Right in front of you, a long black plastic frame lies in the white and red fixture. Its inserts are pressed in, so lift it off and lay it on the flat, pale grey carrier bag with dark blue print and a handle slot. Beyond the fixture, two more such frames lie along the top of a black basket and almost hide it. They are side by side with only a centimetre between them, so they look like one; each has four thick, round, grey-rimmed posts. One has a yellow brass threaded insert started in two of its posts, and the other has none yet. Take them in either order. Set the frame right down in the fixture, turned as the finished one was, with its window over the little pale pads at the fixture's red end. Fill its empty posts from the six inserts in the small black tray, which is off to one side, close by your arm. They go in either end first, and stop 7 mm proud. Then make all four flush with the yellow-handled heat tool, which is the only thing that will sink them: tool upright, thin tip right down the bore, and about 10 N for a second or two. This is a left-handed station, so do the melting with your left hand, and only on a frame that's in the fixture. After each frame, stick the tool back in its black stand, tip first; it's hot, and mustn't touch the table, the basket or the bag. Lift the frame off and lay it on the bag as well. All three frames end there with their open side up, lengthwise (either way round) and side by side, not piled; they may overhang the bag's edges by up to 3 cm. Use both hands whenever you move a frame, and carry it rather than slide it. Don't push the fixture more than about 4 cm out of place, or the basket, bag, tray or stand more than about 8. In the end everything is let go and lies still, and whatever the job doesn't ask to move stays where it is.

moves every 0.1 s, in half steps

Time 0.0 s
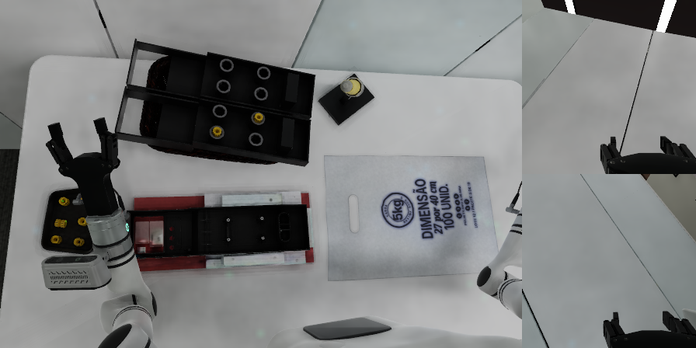C575 R691673312548481586579552467062e632639229 L457646299479448583594467503062e483639217

R478500494496486498500 L489520488484494502500
R454502489490472497500 L479540475471490504500
R444506482486466495494e460514473 L466552461462488506495
R436512485485466494494 L464552462462488506495
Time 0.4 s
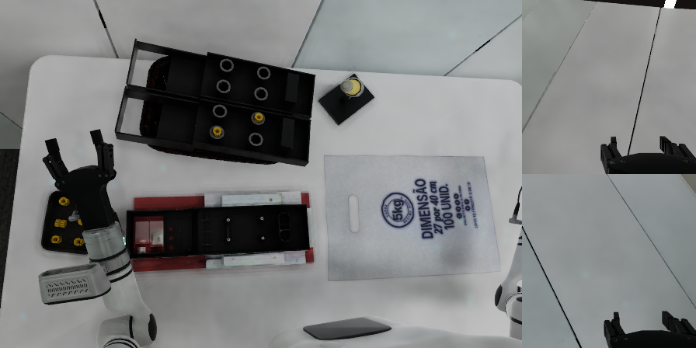C575 R683672310530486594585548480059e627641226 L454654295474464590594471516060e473635202

R443510483488466494493 L471550467464488502494
R447506482490466493500 L469550468464486502500
R448504484488466491495 L473548470466488501500
R453502483488466491500 L474544472466488501500
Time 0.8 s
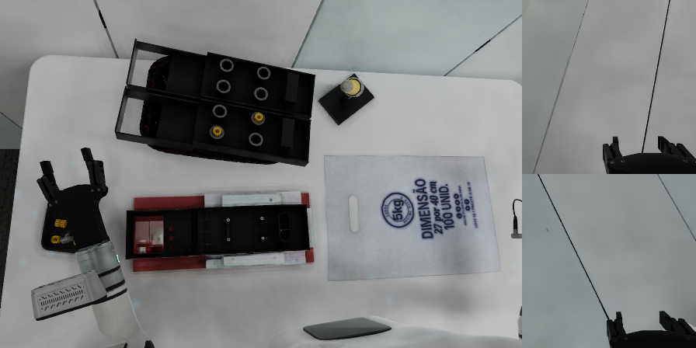C575 R671674308505492600590543498052e630641221 L449663290466486593593478530056e468628189

R449502485488464491495 L475542473466488501495
R449502485488464491500 L477540475466488498495
R449502488487466490495 L476536478469488498494
R447504489486466488500 L479534481470488497500
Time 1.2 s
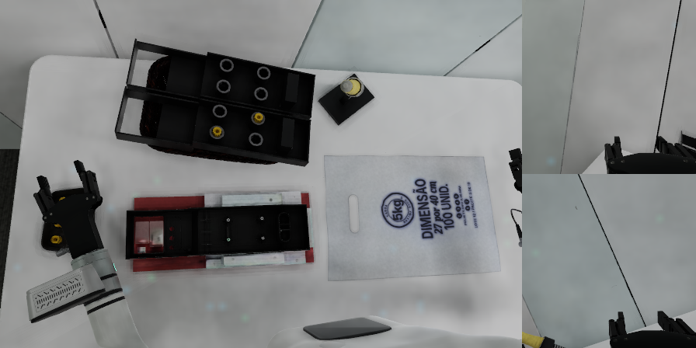C575 R659674306480502598591539518047e635640219 L445670286458508591590487542050e466622181

R444504489486466488494 L481530484470488497495
R446502488486464488500 L485526486470490497500
R446504490484464489494 L486524488472490496495
R447502492484466489500 L487522490474490495500
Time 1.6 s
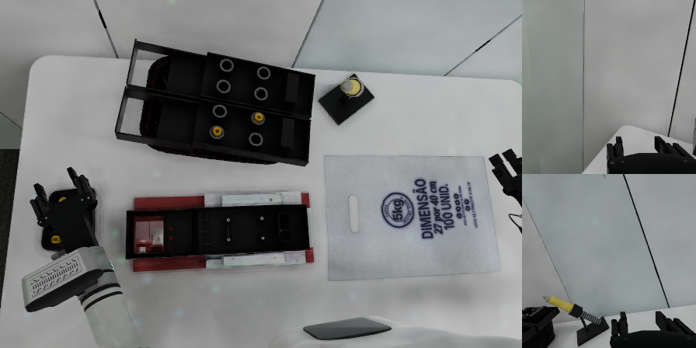C575 R648675303457514589586535536040e638639219 L442675284452526584586496551045e467619177

R444502494484466489495 L491520494475490493500
R442504496483464487500 L493516498478492494500
R442504496485464486495 L496512501480492493495
R443502497485466486500 L497508502478492494495
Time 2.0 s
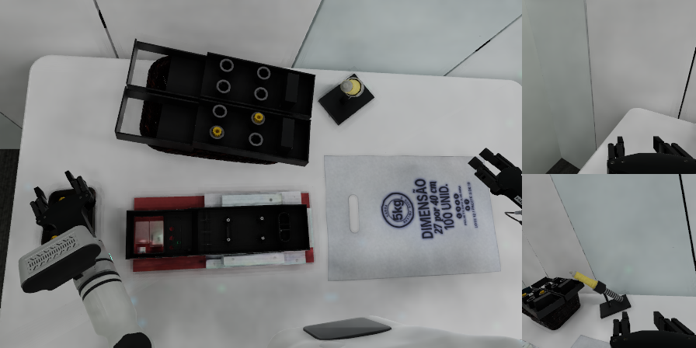C575 R636676302438528574578533553034e640637223 L440679283448542575583503555041e465618177

R442504496483466487495 L498506504480494493494
R442504496483466487500 L499504506480494493500
R442504496483466487495 L500500507481496494500
R443504497483466487500 L504500509481498494500
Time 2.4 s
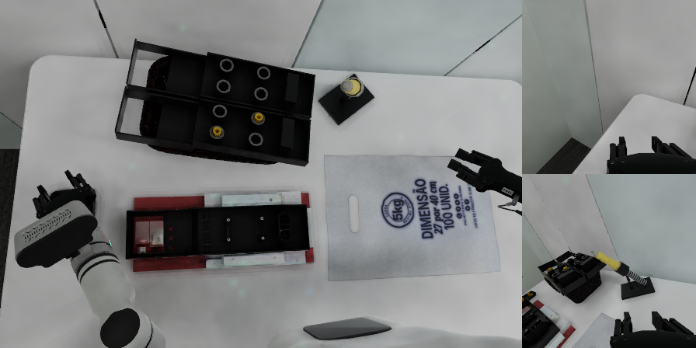C575 R624678301426542553567535566029e641636229 L441680283448555566581508557037e459618185

R443506497486466488495 L503500508480498493495
R443506497486468488500 L507498510481498491495
R441506494486470488495 L509498508481500491494
R441504494487468490500 L512498506481502491500
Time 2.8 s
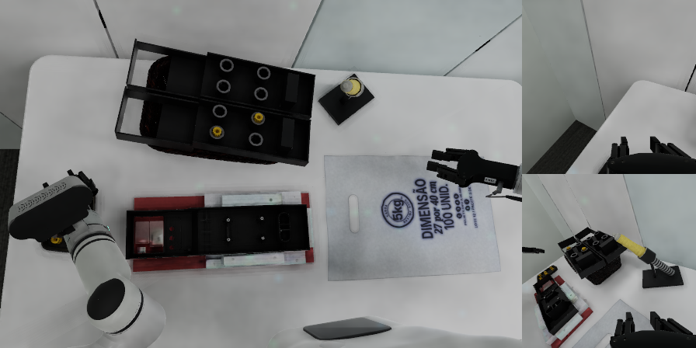C575 R612679300421553530554537576023e641633237 L442680284451567556582512557031e453616194

R440506492490470490495e499486538 L512498503481504491495
R441506494491470492500e496486535 L514500502480504490500
R444508494494472492494 L514500499482504489495
R444508494494474489500 L517500500482506489500
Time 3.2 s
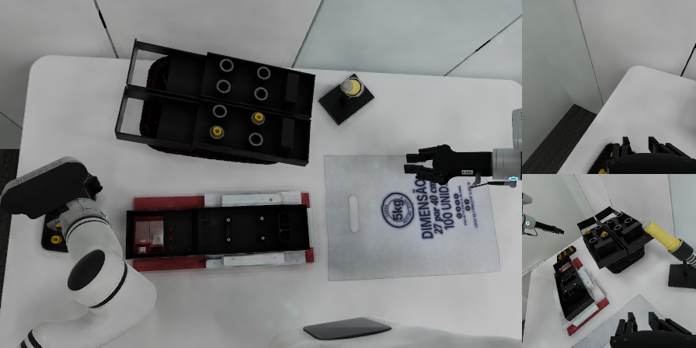C575 R600681298420559510540539583017e640631244 L445681284459578547584513553025e448611203

R440510490497476490500 L518504494480508487500
R438510486500474493500 L517504493479508485500
R438512484500474493500 L518506487479508485500
R438512484503476490500 L520508487479510485500
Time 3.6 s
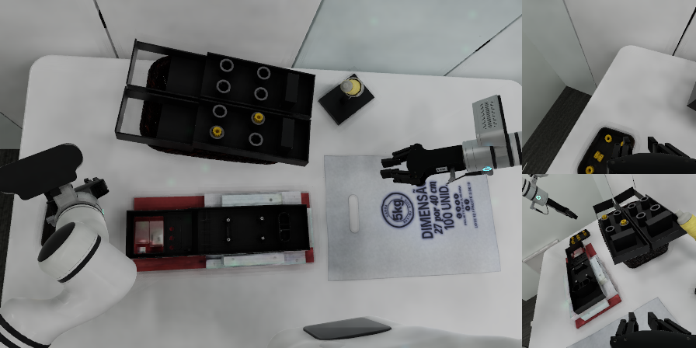C575 R588683295424565496527538589016e634630249 L450683281470588537588511545025e443604208

R437512482506478491500 L521512482478512484500
R436514480507478492500e476508498 L521512482478512484500
R437516479508480491500e478510491 L522514476478512484500
R439514481513480490500 L525516477479514481500
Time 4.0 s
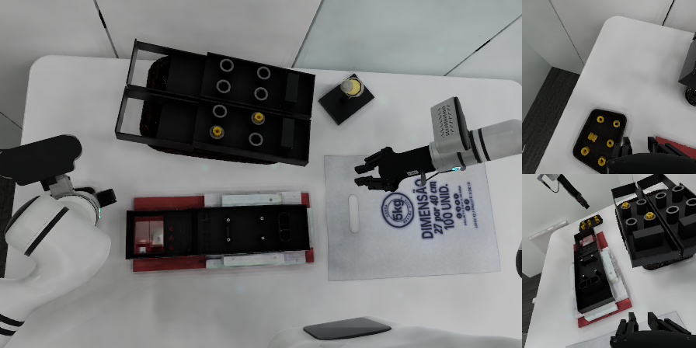C575 R576686291430570489516530594016e628632249 L455686276484596523593507535025e441599212

R439516475514480489500 L526518471479514481500
R438516474516482491500 L526518471479514481500
R438518474517484490500 L528522467476516481500
R439518471516484488500e485514474 L530526463476518481500
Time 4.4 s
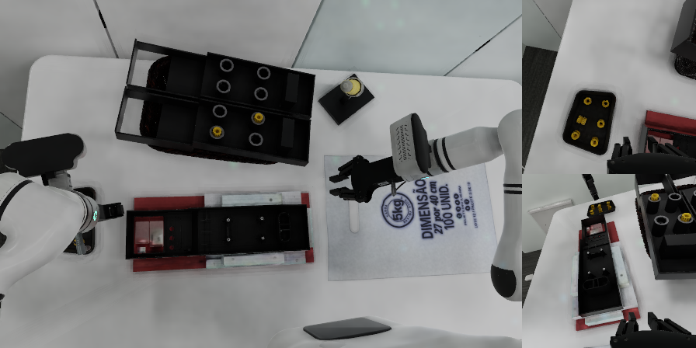C575 R564690286438578489505518598016e621636245 L460691269500600508597499523025e440596215

R443516473516486488500e498512477 L531524465477516482500
R456512481516490491500 L526520468479514485500
R466512485514492492500 L522516476484512489500
R477506489506496495500 L513510488491506494500
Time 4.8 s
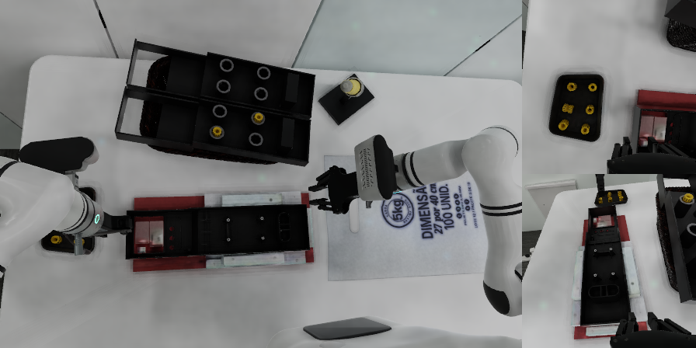C575 R556692282444583492498508600016e619638241 L464695263509599495599492514025e441598219

R481504491505498496500e518498501 L512508489492506493500
R481506491508496494500e526496505 L510510487492508493500
R488506494508496494500 L511510484491506494500
R492506499506498495500 L510508487494506495500
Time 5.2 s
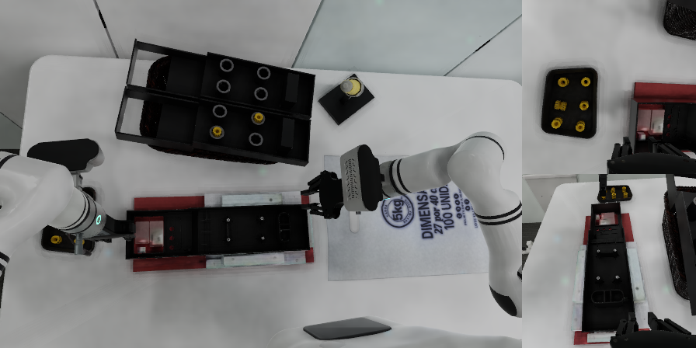C575 R553693281447585495496504600016e622637242 L466696261512599489599489510025e442600221

R489504496505498496500 L508506491495504496500
R488502494e522492513 L507506490495504496500
R489502496503498498500e530488520 L507504492496504498500
R497502502505498496500 L507504492496504498500
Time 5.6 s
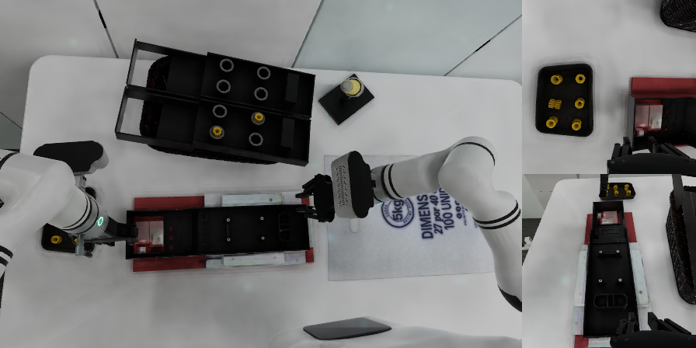C575 R550694279449586496495502600016e624636243 L467697259514598486599487507025e442601222

R493502500505498496500 L505504494495504496500
R494502499e519490516 L504504495
R494500499e519490516 L503502498
R505500506
